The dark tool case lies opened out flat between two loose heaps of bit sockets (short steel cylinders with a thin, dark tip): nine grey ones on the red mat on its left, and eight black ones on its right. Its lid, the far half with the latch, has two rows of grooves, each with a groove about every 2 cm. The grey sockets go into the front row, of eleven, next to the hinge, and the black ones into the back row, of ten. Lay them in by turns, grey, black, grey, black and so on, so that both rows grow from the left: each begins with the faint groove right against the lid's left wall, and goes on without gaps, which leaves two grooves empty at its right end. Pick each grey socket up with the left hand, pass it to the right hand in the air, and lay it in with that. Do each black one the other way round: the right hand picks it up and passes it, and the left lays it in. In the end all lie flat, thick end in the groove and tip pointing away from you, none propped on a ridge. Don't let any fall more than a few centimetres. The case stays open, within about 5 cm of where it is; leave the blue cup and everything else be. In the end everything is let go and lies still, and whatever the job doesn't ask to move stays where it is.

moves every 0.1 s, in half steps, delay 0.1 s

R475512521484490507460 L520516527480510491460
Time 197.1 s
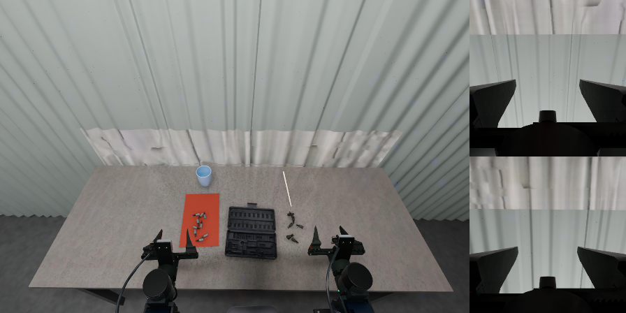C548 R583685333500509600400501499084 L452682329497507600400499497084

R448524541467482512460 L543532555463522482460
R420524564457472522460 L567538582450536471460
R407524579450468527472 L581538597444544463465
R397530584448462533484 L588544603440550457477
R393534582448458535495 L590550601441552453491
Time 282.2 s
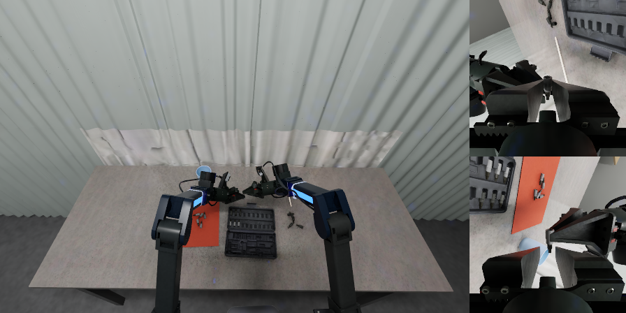C548 R512712385412547511452418469021 L513714380586547520449581527011

R500500504
R500500500500500500478
R500500498500500500478
R502500498500500500492
R502502500498502498494
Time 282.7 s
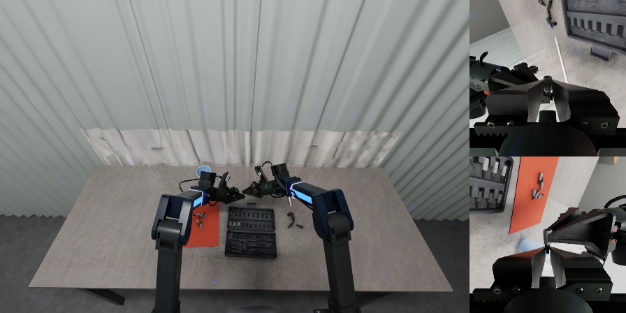C548 R512712385412547511452418469006 L513714380586547520449581527011

R502502500498502498494
R502502500498502498494
L500498500500500500514
L500498500500500500512
L498498500500500500509
R498494498
R505520490495502482494 L466488496
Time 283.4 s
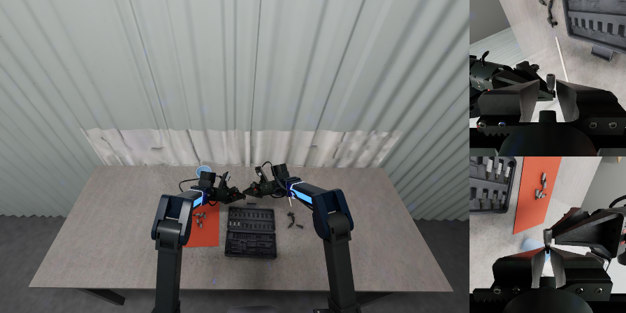C548 R513713385413548512450418470006 L513714380586547520449581528022

R513544483488508459494 L434478494
R510574469484516433494 L394470494
R503590454481520417494 L378472493
R497596452481526411494 L382474491
R501600454483532409494 L394476490
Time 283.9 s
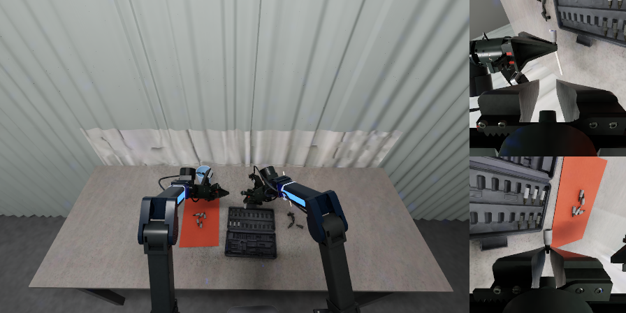C548 R513726379444582513417446484006 L492707380585547522448581527022

R508598462489534413494 L422486490
R516592473493532419494 L443496489
R517568485497522450494 L475502489
R519552489497512476494 L494502492
R514538501498506492494 L504504494
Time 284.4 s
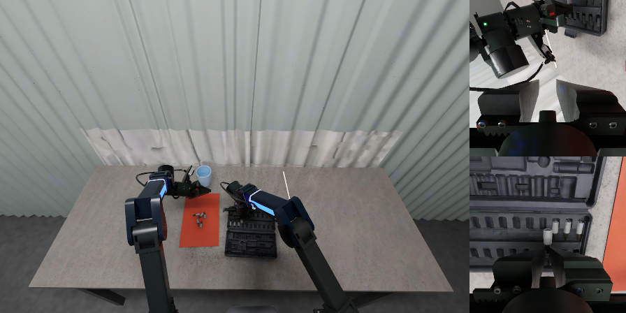C548 R512745371498599512400497503006 L476703380586547522448581528022

R508536504 L504504496
R504528502 L504506496
R504520502 L504506496
R504514500 L502504498
R506510500
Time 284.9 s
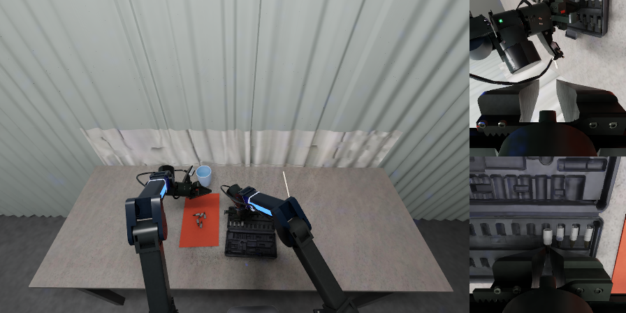C548 R512751372499599511400499504006 L476704379586547521449581528022

R506508500
R504508500
R504506498
R504506498
R504504500
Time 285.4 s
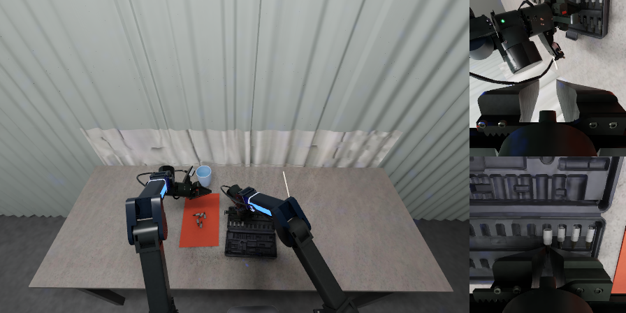C548 R513751372500599511400499505006 L476704379586546521449582528022

R502504500
R502502500
hold
hold
hold
R500498500500500500514
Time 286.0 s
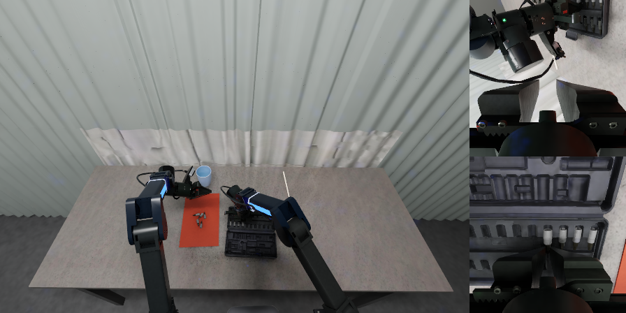C548 R513752372500599511400500505006 L476704379586546521449582527022

R500498500500500500510
R500498500500500500506
hold
R500476500
R500456500
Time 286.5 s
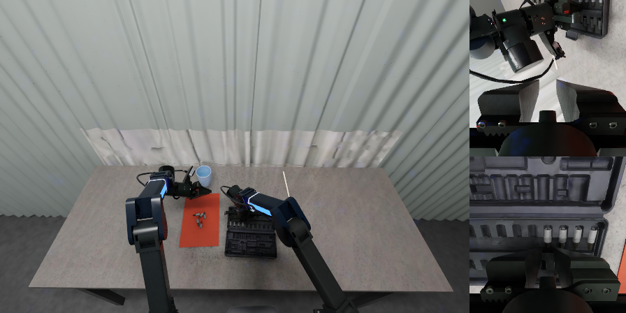C548 R513752372501599511400500505016 L476704379586546521449582528022

R512442501500474498500
R524442499498446494500
R558452495495414490500
R581460493493396488500
R593466493493386488500
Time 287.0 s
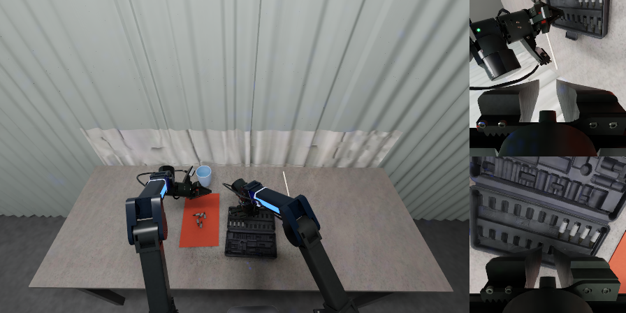C548 R523739371502600509408505461016 L476704379586546521449582528022

R591472493494382492500
R587480493494380494500
R586484495494380496500
R586490495494380496500
R586492495492380498500
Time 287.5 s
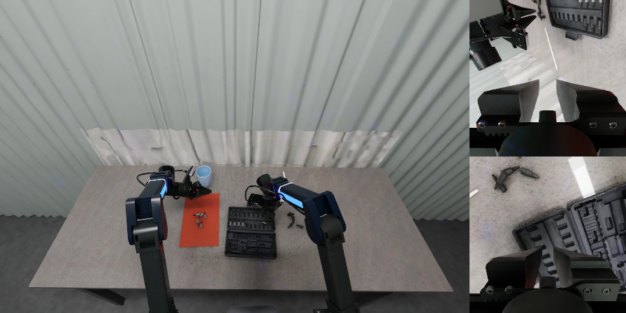C548 R545735370503600505465506407016 L476704379586546521449582528022

R584498495492380500500
R587502491492380502500
R577512490494386502500
R566518494494394504500
R538526496496430506500
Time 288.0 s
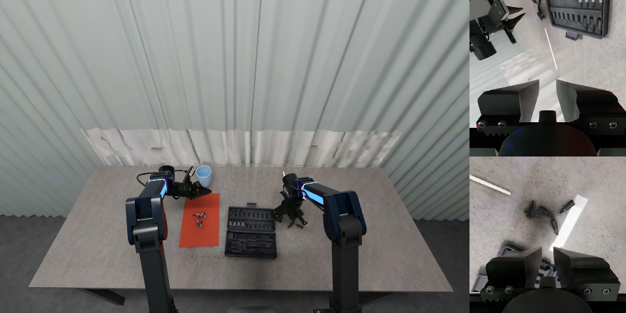C548 R569736369503600501556499417016 L476704379586546521449582528022

R518530495498464506500
R498522492498486506500
R490508495498494506500
R490502497498496506500
R490502495498498506500
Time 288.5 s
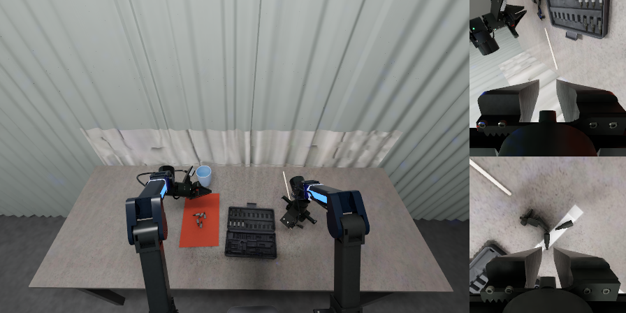C548 R572739369503600501568499426016 L476704379586546521449582528022

R490502493498498506500
R490502493498498506500
R494502496
R496500498
hold
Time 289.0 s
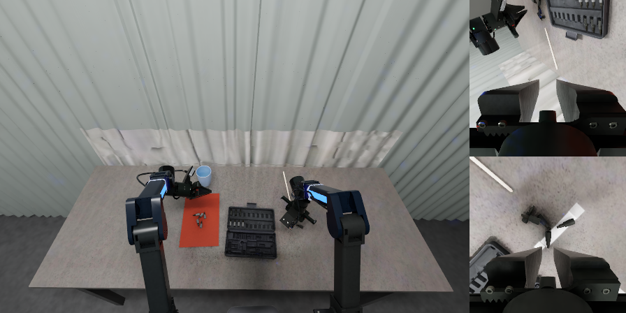C548 R571740369501600501568500427016 L476704379586546521449582528022

hold
hold
R500538498
R500576498
R500580500
R500558506
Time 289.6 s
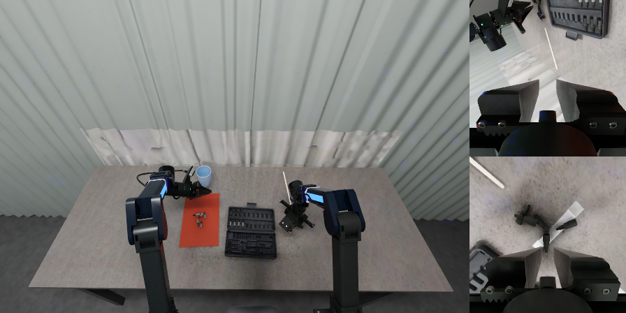C548 R571751367501600498569498427016 L476704379586546521449582528022

R499536510
R502528506
R502516504
R502506504
hold
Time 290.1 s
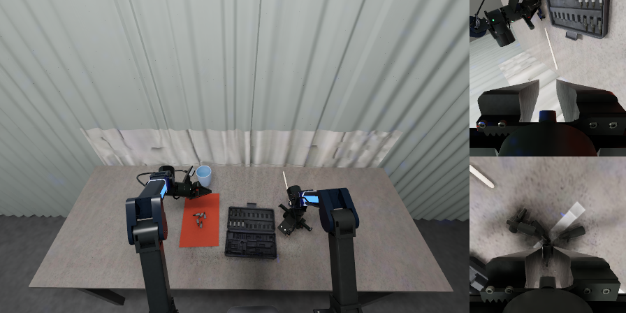C548 R571756368501600500569500427016 L476704379586546521449582528022

R500500502
R500500502500500500484
R500498502500500500484
R502498500500500500489
R502500498500500500489
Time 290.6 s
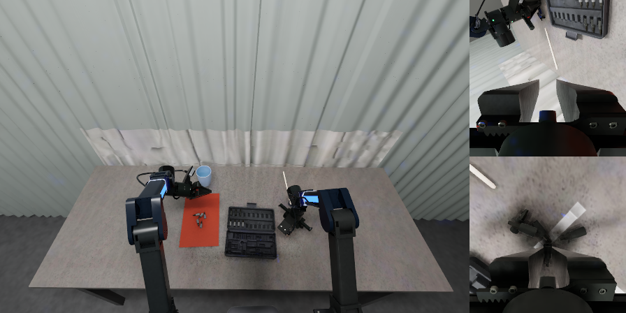C548 R571756369500600500569500427011 L476704379586546521449582528022

R502500500500500500489
R500500500
hold
R502478500
R502454500
R490436501499524512490
R478432505501546524490
R450428507496570540490
R429424510491584548490
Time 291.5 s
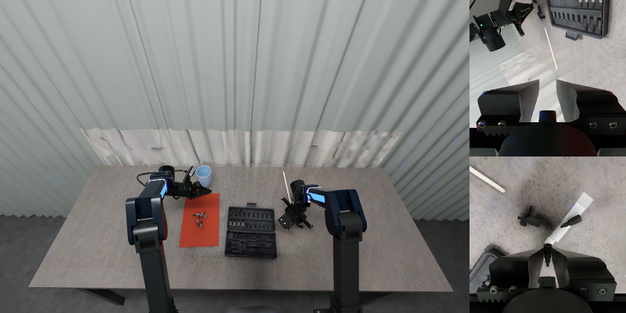C548 R568743370488599502549507413011 L476704379586546521449582528022

R409426515483590553490
R403428516479592557490
R397434516471590558490
R397436520465586558490
R394438524459582558490 L528504504
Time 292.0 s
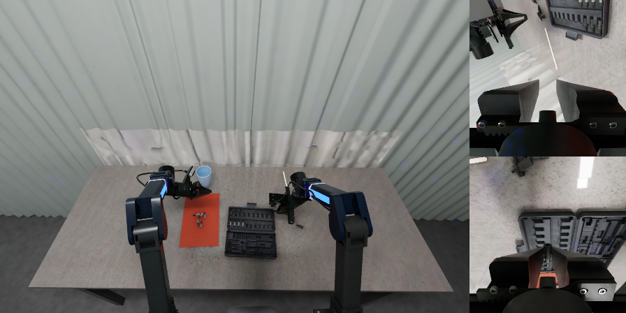C548 R550730372455589505485498401011 L476704379586546521449582528022

R394436526455578559490 L556508507
R392436528448574561490 L589512513
R390438528444570563490 L603510520
R398446526443558559490 L597512522
R406454525443550555490 L587510521
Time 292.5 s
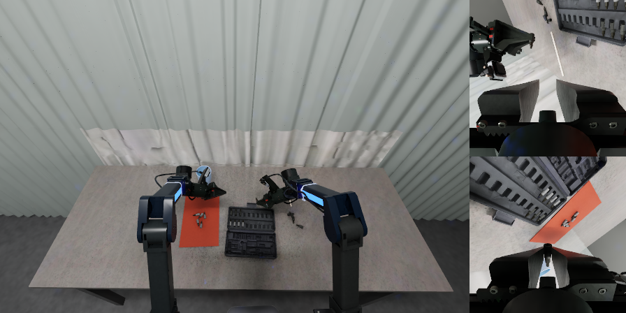C548 R526718377425565510446447435011 L494707380587546518451582528022

R429466522455536544490 L565508520
R443472519466526534490 L547510517
R467482512483514519490 L521510511
R486488507496506508490 L504506508
R494492508 L498504506
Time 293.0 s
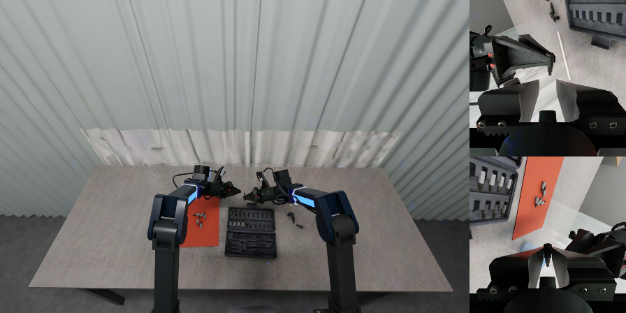C548 R513714379413547513451419469011 L508708382587546519450582528022

R496492506 L496504506
R496492506 L496504506
R496492508 L498504504
R496494506
R498494504
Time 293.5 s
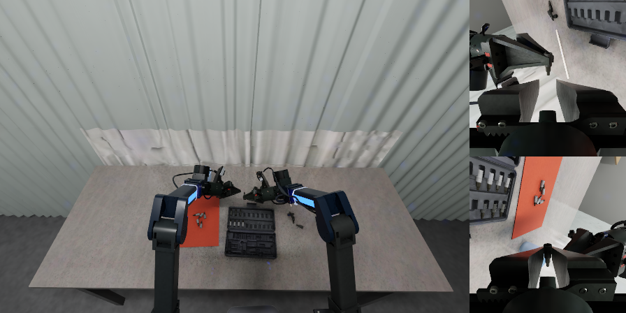C548 R513713380413547513451419468011 L508709383586547520449581528022

hold
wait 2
L522510503
L544520507498502500500
L542518506
L528508506
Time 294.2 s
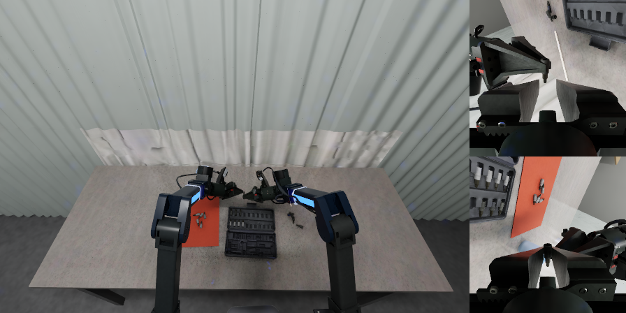C548 R513713380413547513452419468011 L512712384586547519449582527022

L508498506
L502498504
L500496502500500500478
L500496502500500500478
L500496502500500500491
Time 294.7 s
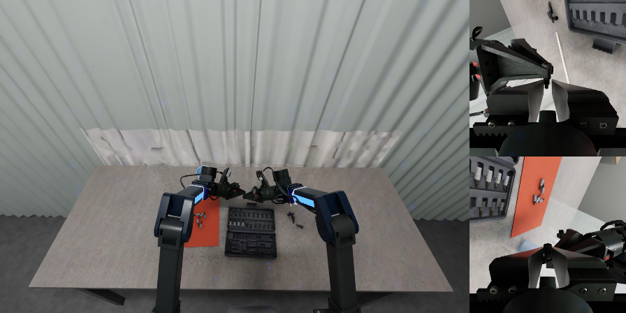C548 R513713380413547514452419468011 L514712384586547519449582527009

L498500502500498500495
L498500502500498500495
L500498502500500500495
R500500498500500502514
R500500498500500500511
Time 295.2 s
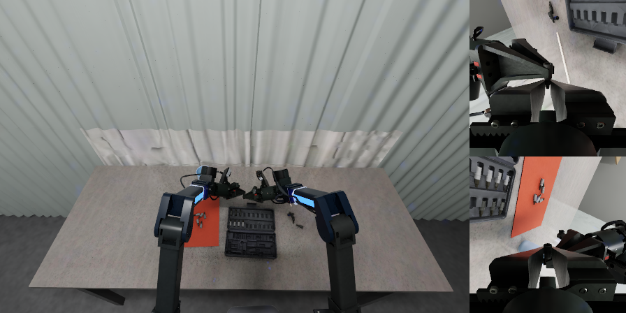C548 R513713380413547514452419467012 L514712384586547519449582527007

R502500498498500500508
R504500498
R536488498 L494524498497498522495
R570476500 L488548495491494544495
R610468504 L494580496486492569495
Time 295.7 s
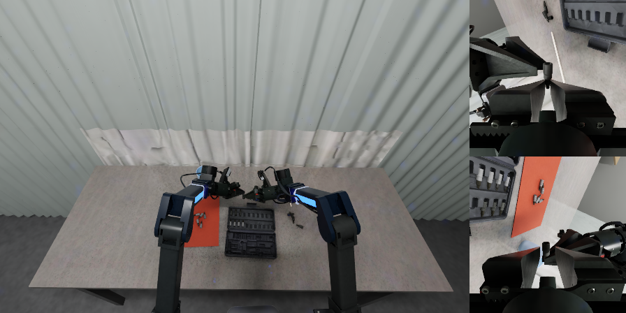C548 R517711380412546514452418468021 L513714385581554520442578525007

R630470503 L504600494481490583495
R624474501 L508608492481488591495
R612478498 L506606492481486591495
R582484495 L496596494483484585495
R563494492 L488588491485484579495
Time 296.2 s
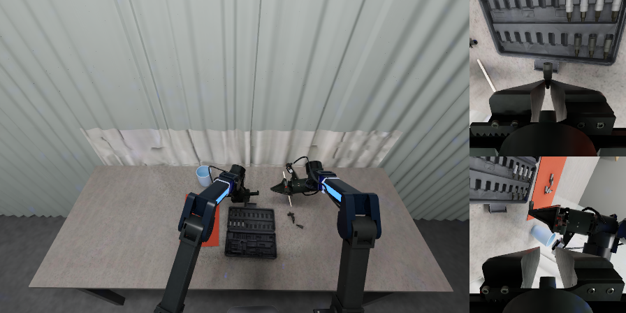C548 R547703384413546516451419468021 L517738386523596516403521512007

R529500490 L483568489489488549495
R506502492 L481550485493492524495
R496504494 L486536497498496508495
R496504496 L492532506
R496504496 L496526502
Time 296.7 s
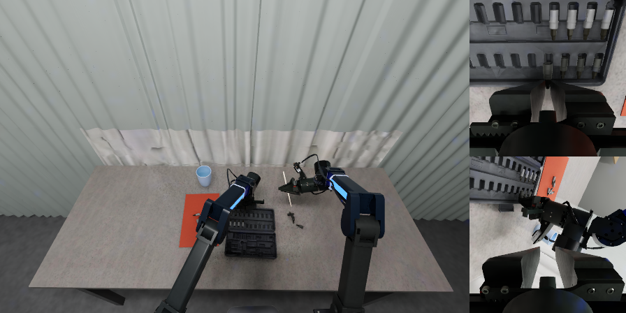C548 R551702383413546515451419467021 L515749385502599512400501507007

R496504496 L498518498
R498502496 L498510498
L498508498
L498508496
L498506496
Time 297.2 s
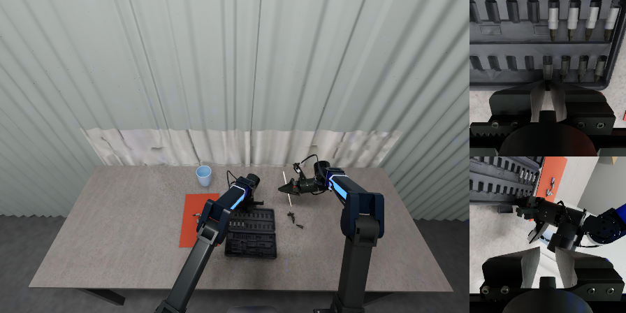C548 R551702382412546514452418468021 L515752385501599512400501507007

L498502498
L498504498
L498504496
L498502496
hold
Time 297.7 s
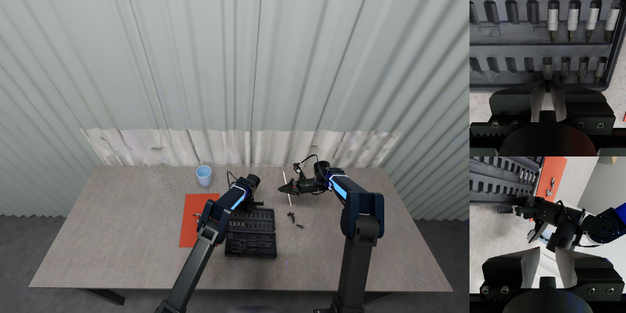C548 R551702382412546514452418468021 L515753385501599512400500507007

hold
hold
L498498500500500500514
L498498500500500500511
L500496502500500500507
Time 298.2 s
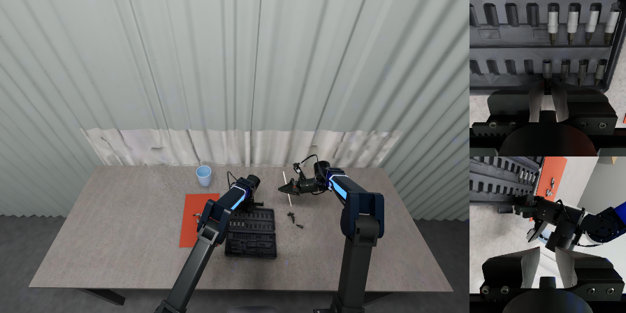C548 R551702382412546514452418468021 L515753384500599511400500507013

L500494502
L500474502
L500456502
L488446499500526502500
L476446499500554506500
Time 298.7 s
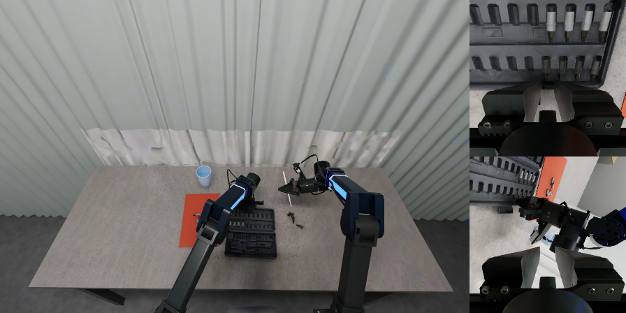C548 R551702382412546514452418468021 L514749384500599511400499509016

L448460493497588512500
L425470488495608514500
L414480489495616512500
L418484491495620510500
L422490490496622508500
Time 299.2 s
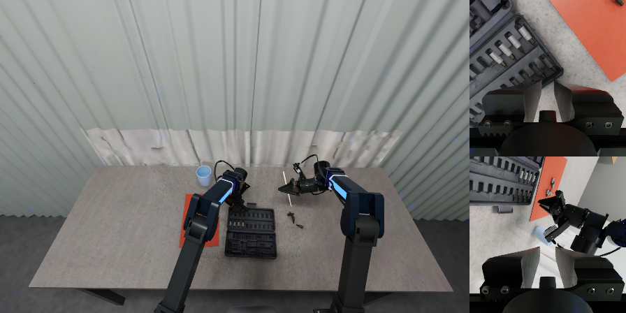C548 R551702382412546514452418468021 L494740382498600508437493577016

L425494488496624506500
L424498490496624504500
L424500490496624504500
L422506490494624504500
L425508488494624502500
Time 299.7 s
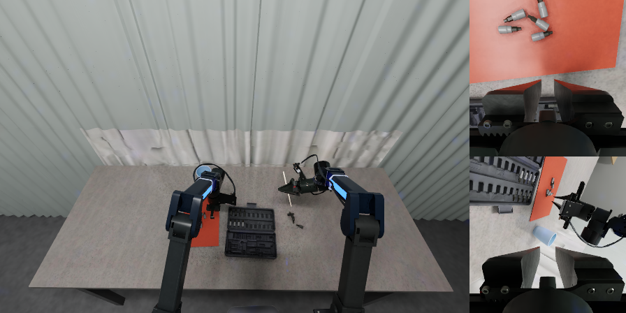C548 R551702382412546514452418468021 L475740381498600505516496599016

L427514486494624502500
L427516486494624500500
L435522488494614500500
L443528489494606498500
L467532490494568498500
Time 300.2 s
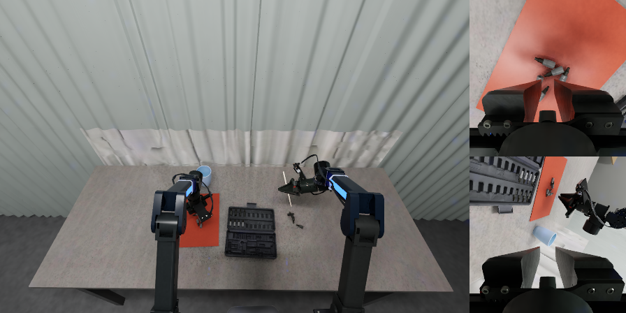C548 R551702382412546514452418468021 L455743379498600502587501549016

L487538489494532496500
L503526488496512496500
L506512492496506496500
L508504494
L508504494
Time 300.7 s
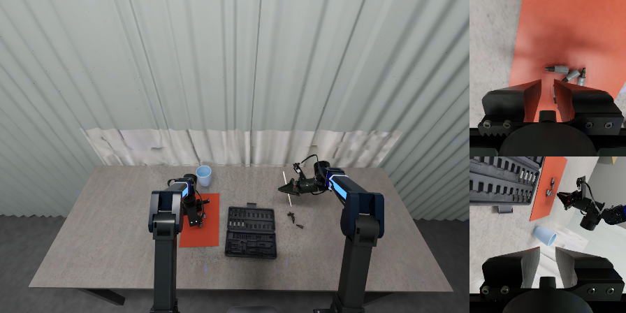C548 R551702382412546514452418468021 L452748379498600502596501529016

L507506490
L507506490
L506504492
L504502494
hold
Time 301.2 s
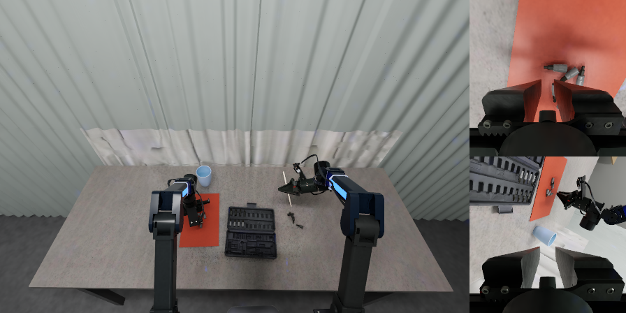C548 R551702382412546514452418468021 L453748378500600500596500529016

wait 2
L513500485
L528500472
L527504480
L518508497506498500500
L506520502506496500500
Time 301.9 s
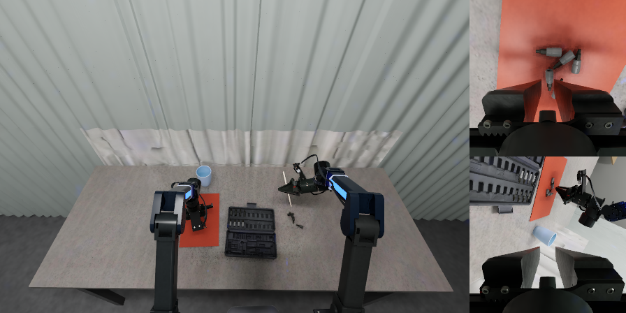C548 R551702382412546514452418468021 L457750373500600498596500527016

L500526506
L498528506
L498526502
L500514504
L500506504
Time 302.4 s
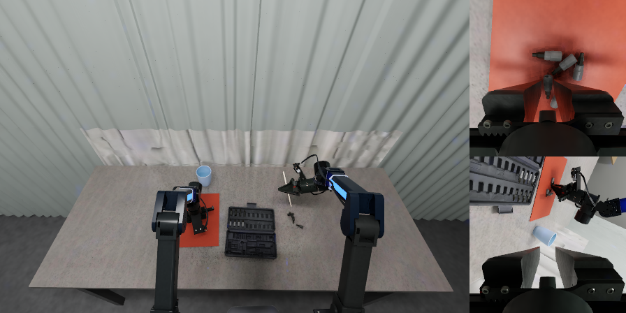C548 R551702382412546514452418468021 L457756373500600499596500528016

L500500504
L498500504
L498498504502498500484
L500498504502498500484
L500498502500500500490
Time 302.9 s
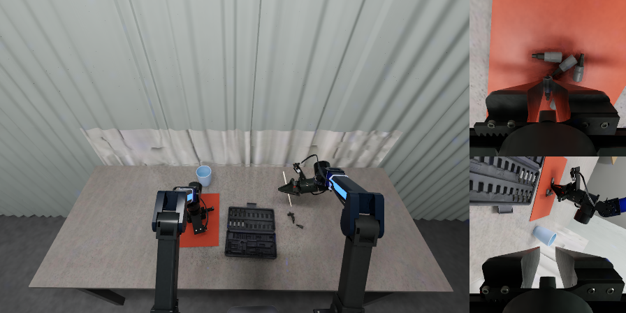C548 R551702382412546514452418468021 L457756373500600500596500528011

L500498502500500500490
L500498502500500500490
hold
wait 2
L500478500
L500456500
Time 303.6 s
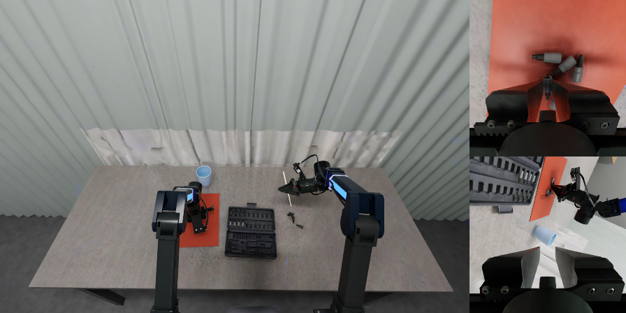C548 R551702382412546514452418468021 L457756373500600500596500528012

L508440502503474490490
L514436507505448478490
L536436506502420466490
L554432505496404458490
L570432510489398451490
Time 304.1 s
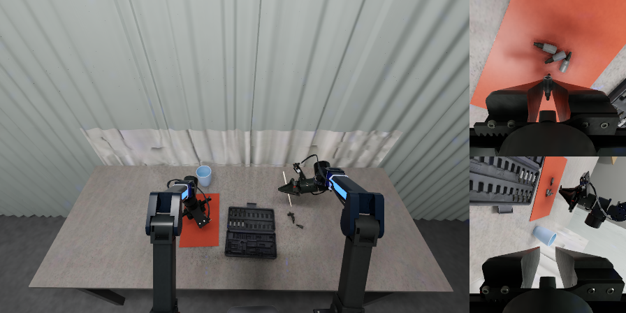C548 R551702382412546514452418468021 L460743374514599503579487560011

L578436510483396449490
L582440511473398446490
L585440513469400444490
L587442517463404444490
L587442519459406444490
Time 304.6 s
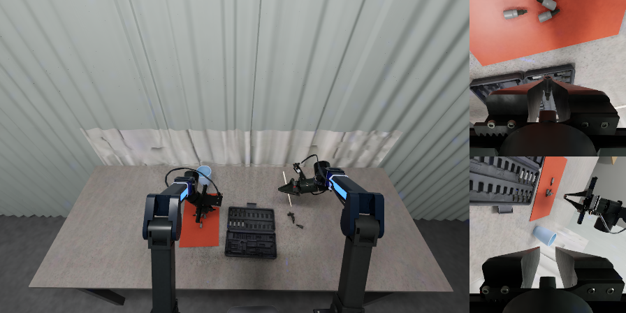C548 R551702382412546514452418468021 L479730375548587509497491600011

R470506502 L589444519453410441490
R440510505 L589444519449414439490
R403512506 L591444521442420437490
R387510512 L591444523438426436490
R395510516 L585450521439436438490
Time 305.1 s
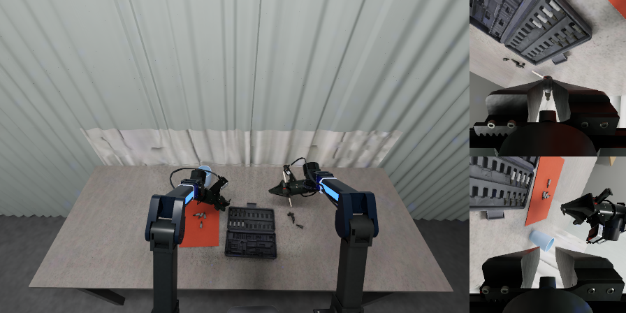C548 R535706382412546511453418468021 L499720377573566516444546569011

R403510516 L577456520441446443490
R431510516502506498500 L561462520454460455490
R445510513 L547472519466470464490
R475506511 L525484513483484479490
R491502510 L511488511497494490490
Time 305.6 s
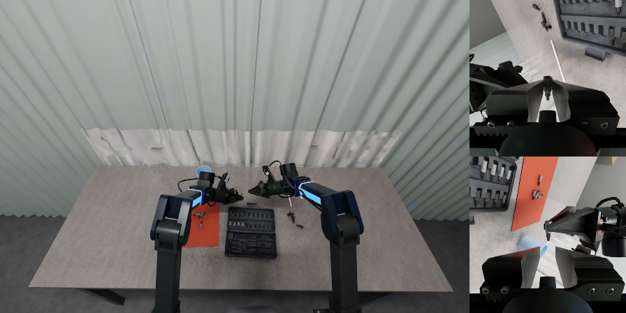C548 R519708383412546512453418467021 L512715379585549520447580529011

R502500508 L504488508
R502500508 L504490506
R502500508 L504490506506502498490
R502500508 L504490506506502498490
R502500506 L502492506
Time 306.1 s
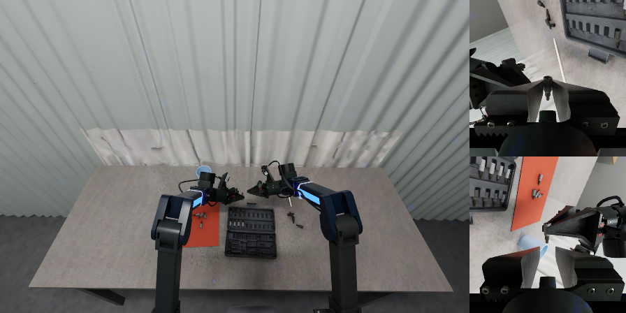C548 R518708383412546513452418468021 L512714379585548520448582526012

L502494504
L502496502
hold
hold
R476510503498500500500
R454520505494500500500
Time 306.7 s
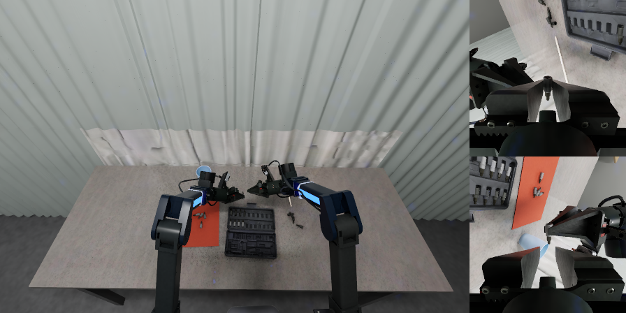C548 R518708384413546514452419468021 L513714380586547521449581528012

R456518501
R470510498
R492502502
hold
R500500500500500500478
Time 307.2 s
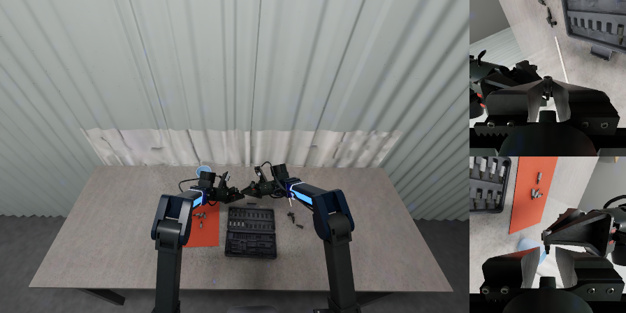C548 R511711385413547512452418470021 L513714380586547521449581528012

R500500500500500500478
R500500498500500500492
R500500498500500500494
R500500498500500500494
R500500498500500500494
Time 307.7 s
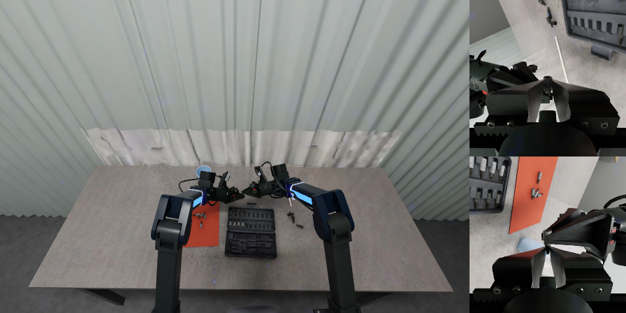C548 R511711385413547513452418470006 L513714380586547521449581528012

L500500500500500500514
L498500500500500500512
L498498500500500500509
L496498500
R510522493493504478494 L454484497
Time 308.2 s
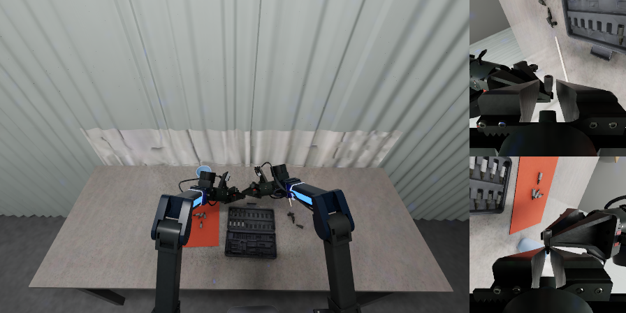C548 R511712384413547513451418470006 L513714380586547520449581528022

R521548485486510457494 L412470493
R526576469482516431494 L372462497
R524592457481520417494 L362464496
R521600451481526411494 L390476490
R523602455483530409494 L421484487
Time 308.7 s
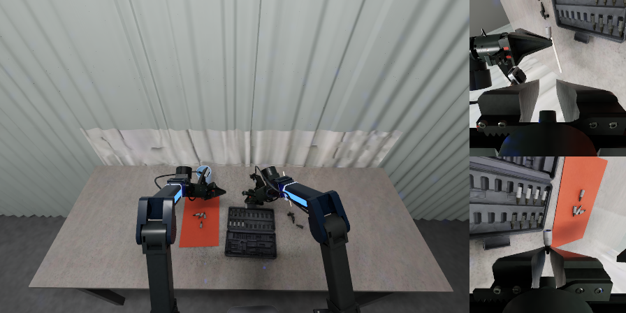C548 R515725379444582514417446485006 L489706381585547523448581528022

R524600463487532415494 L467498488
R526592471491532419494 L491502489
R523570485495522450494 L502502492
R519554489497512476494 L502502496
R516540499500506492494 L502502496
